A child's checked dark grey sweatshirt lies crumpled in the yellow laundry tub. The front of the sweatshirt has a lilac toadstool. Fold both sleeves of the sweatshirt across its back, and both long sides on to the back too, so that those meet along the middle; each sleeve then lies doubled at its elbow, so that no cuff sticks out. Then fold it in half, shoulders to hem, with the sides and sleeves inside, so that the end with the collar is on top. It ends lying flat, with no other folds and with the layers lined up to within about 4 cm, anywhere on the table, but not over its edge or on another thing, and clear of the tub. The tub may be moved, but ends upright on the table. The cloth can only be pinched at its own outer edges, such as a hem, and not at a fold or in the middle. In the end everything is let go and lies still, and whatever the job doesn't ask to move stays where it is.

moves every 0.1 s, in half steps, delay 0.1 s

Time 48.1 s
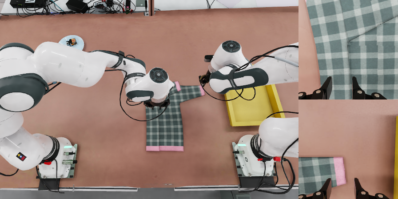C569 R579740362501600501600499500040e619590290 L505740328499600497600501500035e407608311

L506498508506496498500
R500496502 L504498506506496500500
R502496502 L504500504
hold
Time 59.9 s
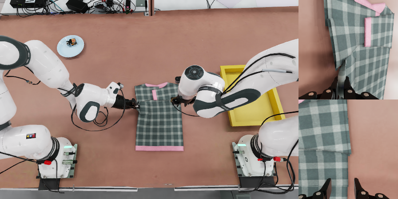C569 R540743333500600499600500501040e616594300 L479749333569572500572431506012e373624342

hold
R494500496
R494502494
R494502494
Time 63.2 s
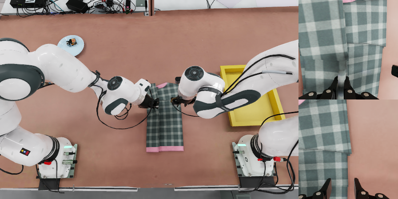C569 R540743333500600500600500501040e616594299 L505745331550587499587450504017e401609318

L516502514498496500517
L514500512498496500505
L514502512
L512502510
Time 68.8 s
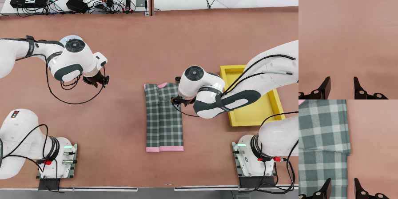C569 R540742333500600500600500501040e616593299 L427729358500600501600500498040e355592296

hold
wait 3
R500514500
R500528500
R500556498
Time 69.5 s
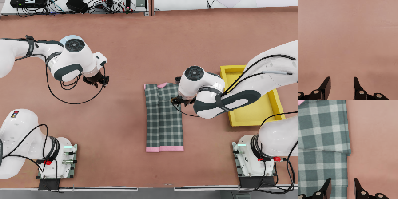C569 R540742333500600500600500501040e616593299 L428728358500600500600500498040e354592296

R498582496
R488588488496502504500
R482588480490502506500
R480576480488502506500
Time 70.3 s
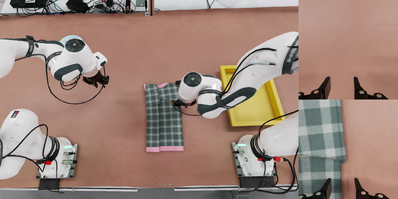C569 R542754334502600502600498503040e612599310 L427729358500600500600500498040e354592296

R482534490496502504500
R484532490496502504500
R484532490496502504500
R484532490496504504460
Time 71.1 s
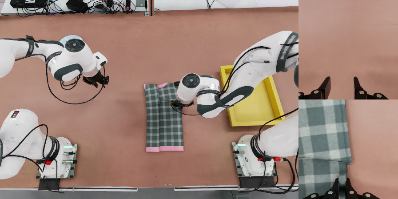C569 R540757335501600502600499502012e611601313 L427729358500600500600500498040e354592296

hold
R502498500
R502498500500500500514
R502498498500500500531
R502498498500500500531
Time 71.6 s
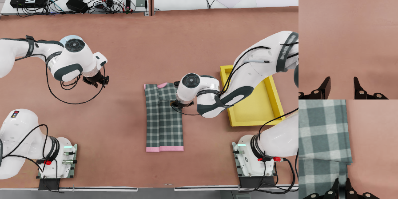C569 R540756335501600502600499502017e611601313 L427729358500600500600500498040e354592296

R502498498500500500521
R502498496500500500508
R502498496
R502498496
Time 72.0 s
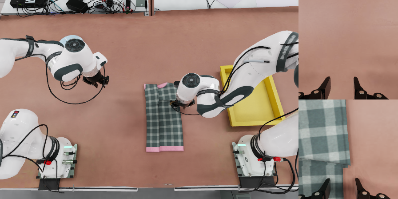C569 R540756335501600502600499501043e611601313 L427729358500600500600500498040e354592296

R502498496
R502498496
R502498496
R502498496
R502498496
R504518498
R504522498
R504524498500500500460
R502522500500500500460
R506522500498500498460
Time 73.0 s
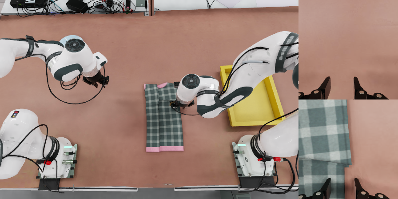C569 R539757335499600503600501501032e610601313 L427729358500600500600500498040e354592296

R518524500498500494476
R516522498496500496484e496514522
R512522498496500496488
R512522498496500496488
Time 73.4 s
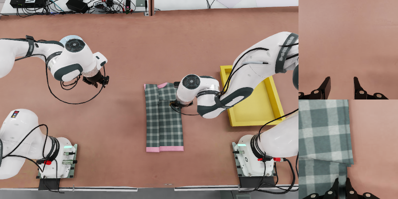C569 R539757335499600504600501501012e610601312 L427729358500600500600500498040e354592296

R512522498496500496488
R512522498
R512522498
R512522498
R512522498
R512522498
R512520498
R512518498
R512516498
R500500500500500500490
hold
R500498500
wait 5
R502480500
R502462500496500498490
R502426500494500498490
R510394508496498494490
R506370516502496494490
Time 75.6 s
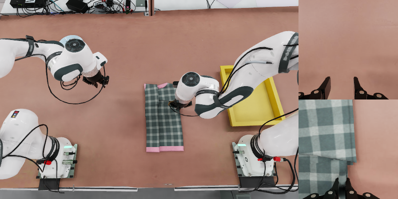C569 R536752332497600498600503499012e612599310 L427729358500600500600500498040e354592296

R504358520508494492490
R488374518512494490490
R474390518514494488490
R460436514510494482490
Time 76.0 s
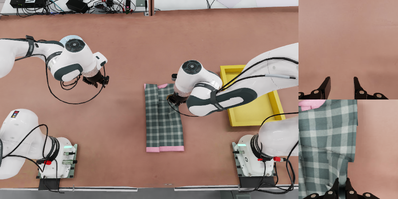C569 R532734333497600497600503499012e615592295 L427729358500600500600500498040e354592296

R464468512504496484490
R450502512500500482490
R436536506494502474490e466570676
R424562504490502464490
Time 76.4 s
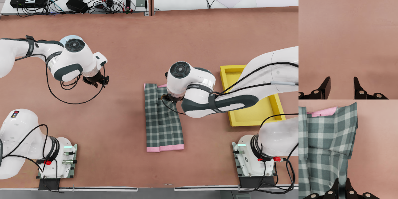C569 R528728334505600505600495502012e613592291 L427729358500600500600500498040e354592296

R418578502488504454490
R416588506488504446490
R424582514492504446490
R430574520496504448490
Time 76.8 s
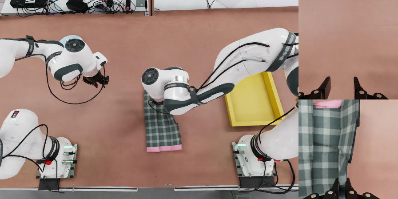C569 R519735332524597503597476502012e603604313 L427729358500600500600500498040e354592296

R446556524498504458490
R458542528500504466490
R474524530502504478528
R486512530504504486528
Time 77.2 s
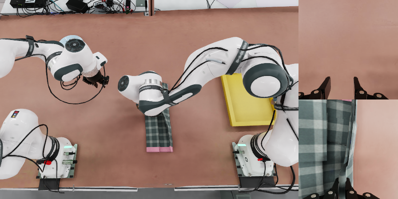C569 R510744330547588500588453503012e583624321 L427729358500600500600500498040e354592296

R494510528504502492528
R504506526504502494516
R506504524504500494500
R506502524504500494500
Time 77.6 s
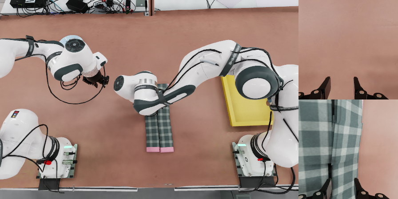C569 R509745331549587500587451502040e580628321 L427729358500600500600500498040e354592296

R504502518
R500504512
R498506504
hold
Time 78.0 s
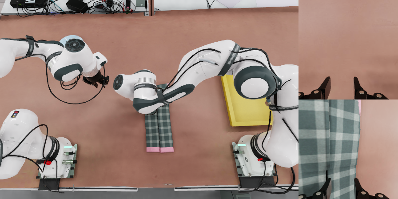C569 R509745334551586501586449501040e579629322 L427729358500600500600500498040e354592296

hold
hold
R500472500500500512500
R500448502500500522500
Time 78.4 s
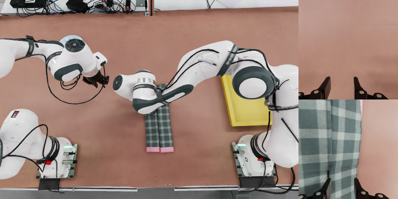C569 R509746334551586501586449501040e579629322 L427729358500600500600500498040e354592296

R502426502496490538500
R512408502494480548500
R536418514488456546500
R556436524484438536500e620380466
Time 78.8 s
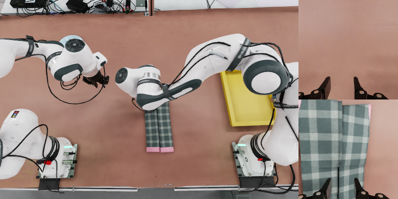C569 R503738336535594501594465506040e586623323 L427729358500600500600500498040e354592296

R568460538482426530500e608404470 L524502490500500498461
R566478548480420526500 L546504482500500496461
R562486554480418526500 L588510462500498492464
R560488558478418526500 L620516448500496490479
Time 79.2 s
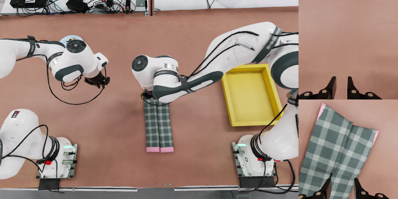C569 R508731345519598503589481542040e600612323 L430728356501600500600499497014e356592296

R554492556482418526500 L638524436500496490494
R550494552486418528500 L640532434502496492500
R544496544492416528500 L636534434506496492500
R538500540498414530500 L626534440510498490500
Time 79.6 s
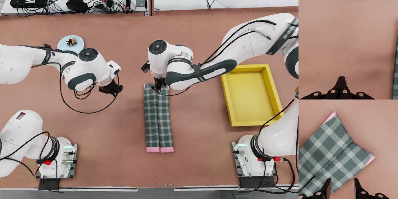C569 R513730357506600499566497575040e612610326 L451730342510599495600490500000e366591297

R528502520502438522500e554482494 L586526470514500494499
R526508520502438522500e554492502 L578526470516500490499
R524512524502432524500 L584524460514500484499
R526514534502422528500 L594528432512502476499
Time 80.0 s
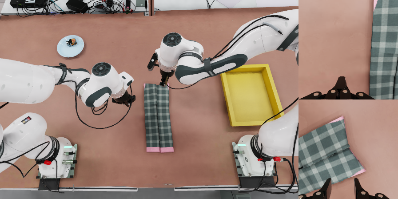C569 R517730364496600499537503593040e620610328 L468734330517598495599483502000e384591286

R528518540500418532500 L594536416512502474499
R524534540500422532500 L582542406512500474499
R518548536502428534500 L570542412512500476499
R506540514500450526500 L548536444510500484499
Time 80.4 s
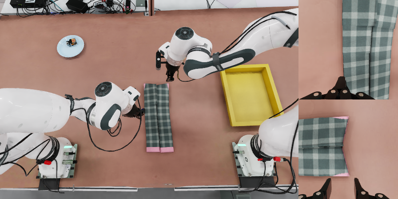C569 R522732372488599498503502600040e628612332 L482736314531595496595469501000e394592276

R500538500500462522500 L540532450510500484499
R498534498500466520500 L538528452508498480499
R496520496502474514500 L534524456508498480499
R498510496502484512500e512506504 L528524460510498484499e538526448
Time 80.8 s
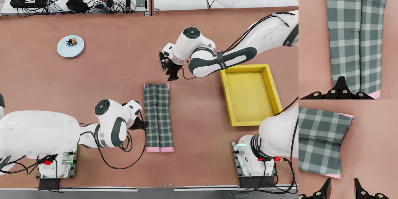C569 R523739376479598494479501598040e635621339 L490740298542590496591458501000e401596268

R498500494502490508500 L518520484510498492499
R498496494502494508500 L508516504510498498499
R500496494502494506500 L502512520510498500499
R500496492502494506500 L500508528508498500499
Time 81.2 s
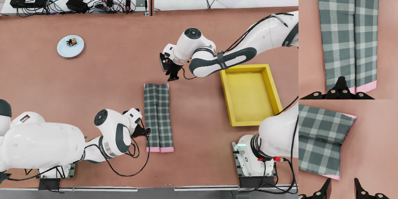C569 R523740376477597493476501597040e636622340 L493742291547588496588453500000e404597263

R504498492 L498506528508496500499
R506500490 L498506524508498500499
R510500490 L498508518508498500499
R508500494 L498508512506500500499
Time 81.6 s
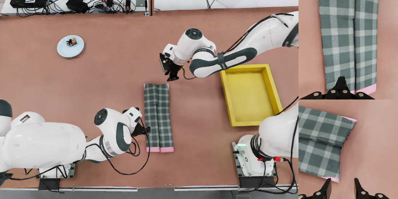C569 R522740376474596494474499596040e636622340 L493742293547588498588453500000e404598263

R506498496 L500506506
R504494500
R502494500
R502494500
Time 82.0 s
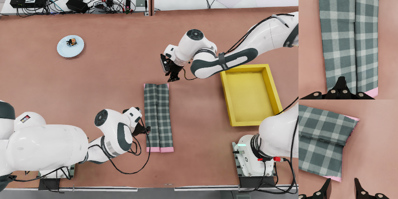C569 R523741375474596493473500596040e637622340 L493743294547588500588453499000e406599262

R502494500
R502494500
R502496500
L498498498
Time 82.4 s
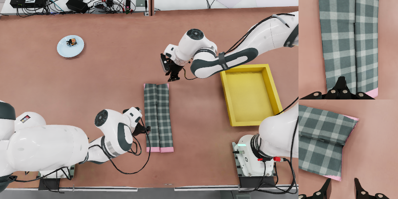C569 R523740376474596494474499596040e637621339 L493743295547588501588453499000e406599261

L498498498
L498498498
L498498498
L498498498
L498498498
L498498498
L498498498
L498498498
L498498498
R490510492500500500489 L496506496
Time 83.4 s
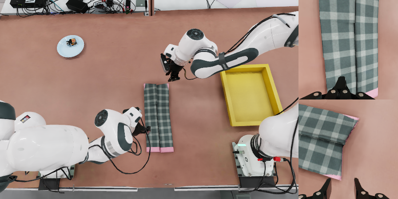C569 R523740376475597494474499596040e636621339 L493743295547588501588453499000e406599261

R480520484500500500489 L492516496498498500499
R468546474500498500490 L492538496
R458570468 L492560496500498502499
R460576478 L496572500
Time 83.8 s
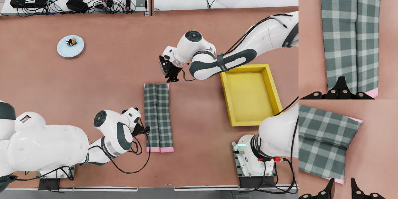C569 R521742373475597493472500596028e634621339 L492744294548588500588452501000e406599261

R464574488 L502576504502498504499
R470562500 L512566508
R474552510 L522554510
R478544514 L524542510
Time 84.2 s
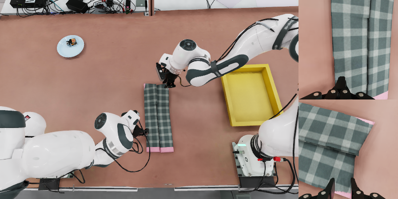C569 R518750368477597493471500596028e628623341 L491752293547588500588453502000e411603257

R478538514 L524534508e534538464
R480532514 L518526506e526530470
R480528512 L512522504
R480524512 L508518504
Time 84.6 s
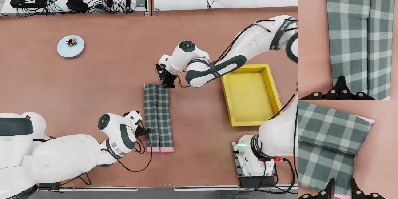C569 R518752369477597493471500596028e627625342 L493755294547588501588453501000e414606254

R482524510 L508518502
R482524510500502504471 L508516502
R484522506500502504471 L508518502
R486518504498500502474 L506516504
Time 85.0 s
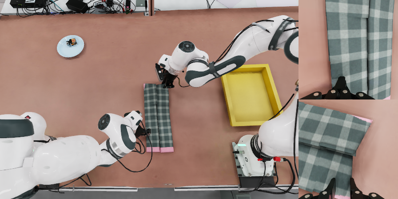C569 R517753370476597494472499596019e627626343 L493755294548588500588452500000e415606254

R494514500498500500488 L504514502
R502512496498498498488 L502510502
R508512494498498498488 L498508500
R512512492 L494508500
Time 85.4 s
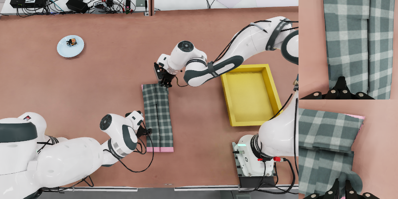C569 R514754371473596494473499596012e627629344 L495756294548588501588452501000e416608252

R512512492 L492506500
R512512492 L492506500
R512512492 L492506500
R512512492 L492506500
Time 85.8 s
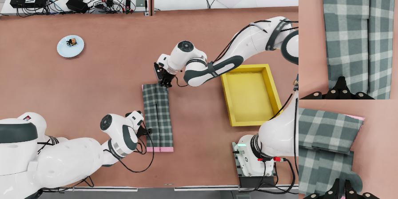C569 R514754371473596494473499596012e627629344 L495756294548588501588452502000e416608252

R512512492 L492506500
R512512492 L492506500
R512512492 L492506500
R512510492 L492506500
R512510492 L492506500
R512510492 L492506500
R512510492 L492506500
R510494496500500490490 L492506500
R506478500502502482490 L492506500
R506442498504508470490 L492506500
R504406496504512462490 L492506500
